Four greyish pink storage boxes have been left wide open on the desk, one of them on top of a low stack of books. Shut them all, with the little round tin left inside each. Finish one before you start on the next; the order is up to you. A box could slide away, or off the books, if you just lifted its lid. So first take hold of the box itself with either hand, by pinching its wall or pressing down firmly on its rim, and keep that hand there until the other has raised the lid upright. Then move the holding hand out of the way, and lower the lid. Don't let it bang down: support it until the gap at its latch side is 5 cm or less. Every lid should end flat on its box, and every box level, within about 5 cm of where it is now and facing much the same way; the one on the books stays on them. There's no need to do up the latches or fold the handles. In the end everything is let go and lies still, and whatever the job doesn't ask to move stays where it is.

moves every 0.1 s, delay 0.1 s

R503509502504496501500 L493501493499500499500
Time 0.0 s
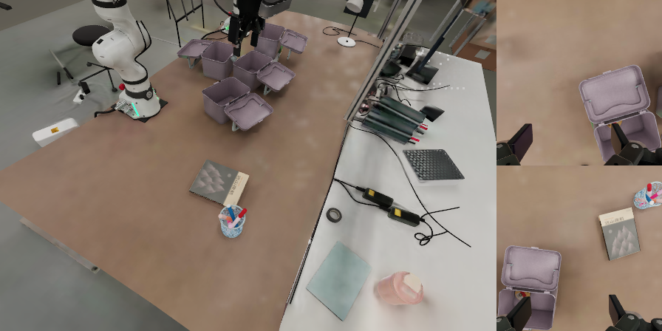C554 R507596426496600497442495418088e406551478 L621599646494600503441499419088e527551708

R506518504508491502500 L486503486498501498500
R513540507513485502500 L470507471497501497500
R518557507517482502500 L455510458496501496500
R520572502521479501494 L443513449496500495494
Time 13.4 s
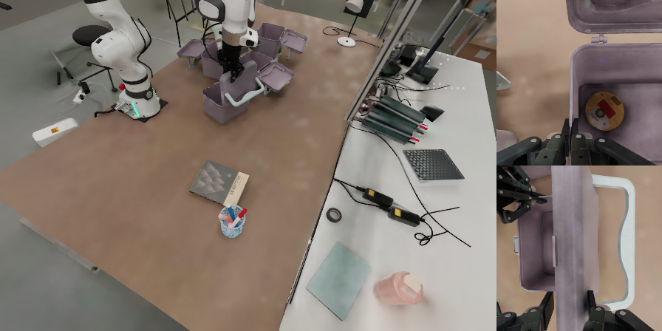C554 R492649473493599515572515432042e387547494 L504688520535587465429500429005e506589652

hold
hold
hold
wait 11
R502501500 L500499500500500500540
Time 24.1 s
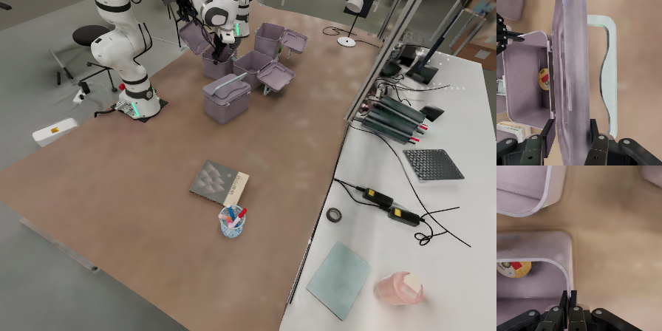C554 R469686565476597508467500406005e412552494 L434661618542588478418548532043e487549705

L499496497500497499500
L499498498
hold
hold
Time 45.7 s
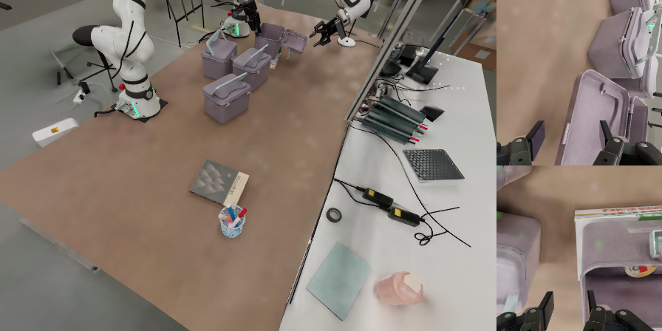C554 R532665618545588484532501595043e414584551 L615670618423562484438422497065e568601681

R503497506
R502499503
R502501501
hold
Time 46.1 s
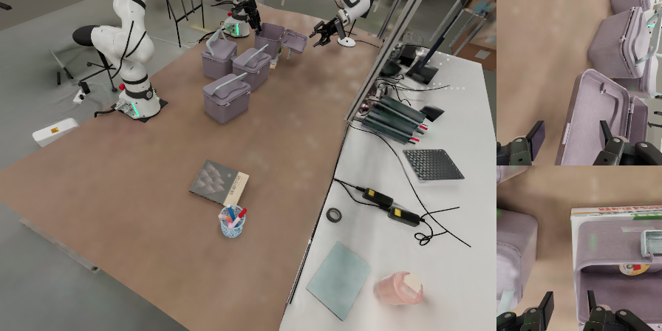C554 R533664620547587484530501595043e414584551 L615670618423562484438422497065e568601681

hold
hold
hold
hold
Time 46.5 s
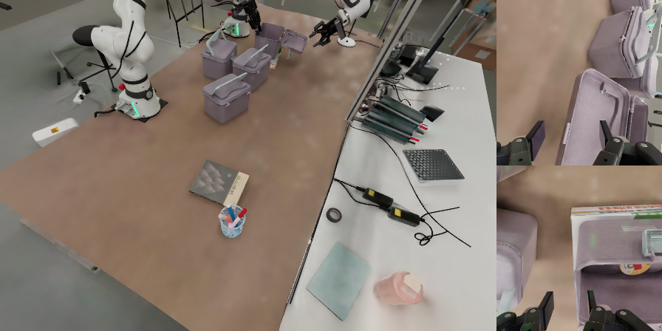C554 R533664620547587484531501595043e414584551 L615670618423562484438422497065e568601681

hold
hold
hold
hold
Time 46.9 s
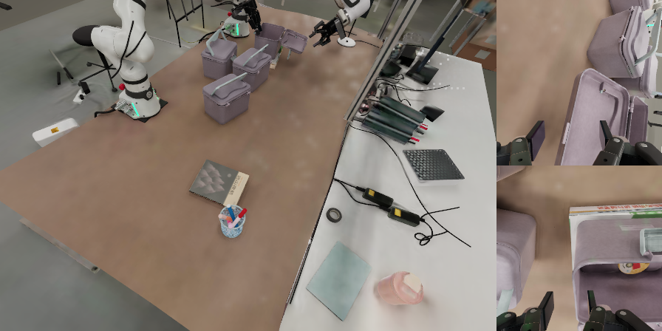C554 R533664620548586484531500595043e415584551 L614670619423562484438422498065e567601681

hold
R503507498 L498503498
R507514498 L495505498
R513524496 L488510497
R517531495 L483513496
R517529496500501501488 L476517496
R515525498500501501488e509522509 L472519496
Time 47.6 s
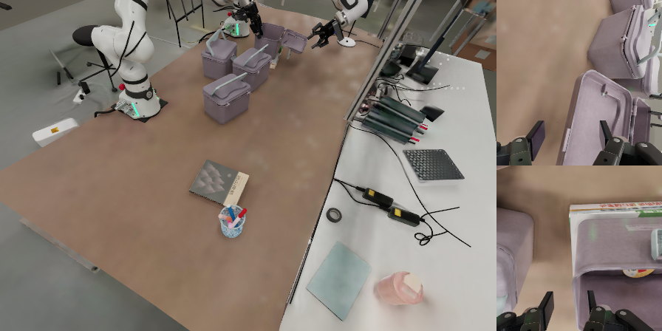C554 R536670619548586484531501595041e416587552 L612673617423562484438422498065e565598679

R510514502501501501461e504517508 L470520496
R505506505501500501470 L470520497
R502500506501499501473 L473518498
R501497505501498501483 L477515499
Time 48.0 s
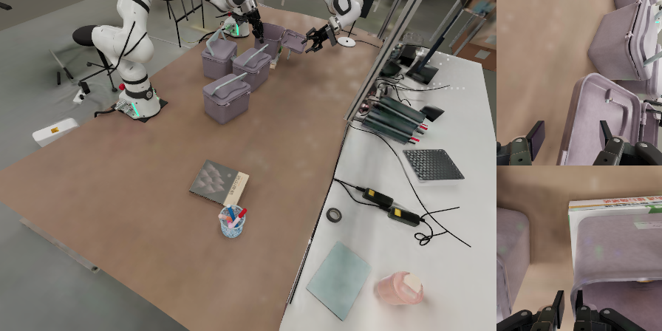C554 R539676618548586483533501595013e419591553 L603680615423562485438422498065e560593676

R500497503500499501493 L483510500
R500498501 L489506500
R499498501 L493501500
R499499502 L496496500
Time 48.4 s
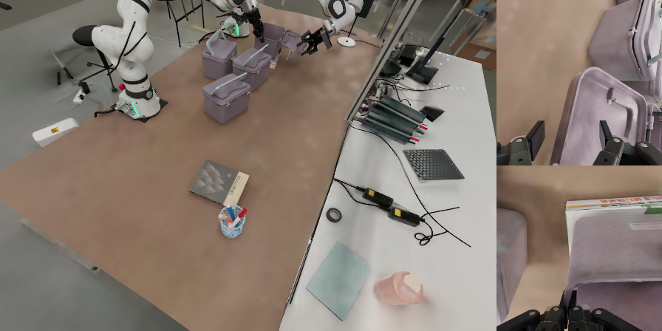C554 R540675618547587484532500595005e419592554 L597684615423561485438421498065e557590675

R498499501 L496491499499500499493
R498499501 L495488499499500498493
R498499500 L498482497498502495491
L501477496497504492500
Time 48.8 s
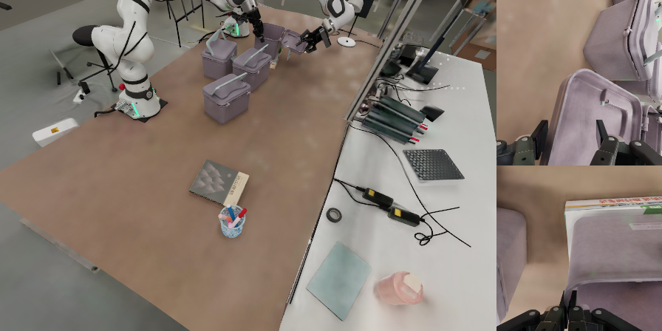C554 R540675619548586484532500595005e418592554 L596682615422561484438421499058e555588675

L502468495495506488490
R501500498 L501460494494508486494
R501500498 L498452496493509483490
R502500498 L492445497493510482495
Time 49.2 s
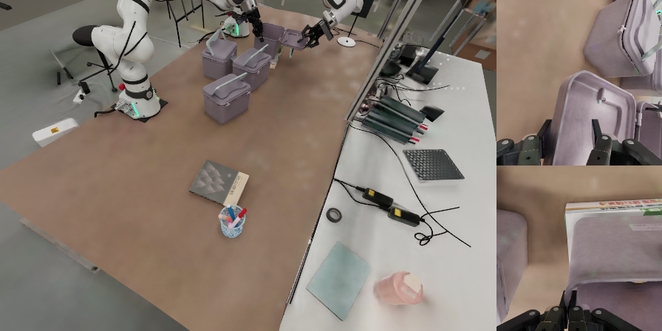C554 R539675619547587484532501595005e418593554 L598674614430570486429430507047e550579677

R502500498 L484441500494510481500
R502500498 L476440503495511481500
R502500498 L467443507496510481500
R502500498 L461447510496510481500
